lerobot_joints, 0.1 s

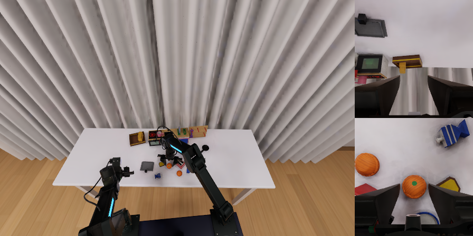R joints 33 149 117 -69 -11 48, 343 28 23, -27 7 -96, 25 97 0, 46. L joints 20 59 18 1 15 13, 285 312 154, 77 1 -64, -1 100 0, 41. Camera -112 -5 1016, 68 -4 -73, -6 -100 0
{"right_j1.pos": 33.2, "right_j2.pos": 148.6, "right_j3.pos": 117.2, "right_j4.pos": -69.5, "right_j5.pos": -10.9, "right_j6.pos": 47.7, "right_grip.pos": 55, "left_j1.pos": 20.0, "left_j2.pos": 59.2, "left_j3.pos": 18.1, "left_j4.pos": 0.7, "left_j5.pos": 14.8, "left_j6.pos": 13.4, "left_grip.pos": 49}

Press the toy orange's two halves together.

{"right_j1.pos": 33.4, "right_j2.pos": 148.8, "right_j3.pos": 117.3, "right_j4.pos": -69.6, "right_j5.pos": -10.9, "right_j6.pos": 47.5, "right_grip.pos": 54, "left_j1.pos": 20.0, "left_j2.pos": 59.2, "left_j3.pos": 18.1, "left_j4.pos": 0.7, "left_j5.pos": 14.8, "left_j6.pos": 13.4, "left_grip.pos": 50}
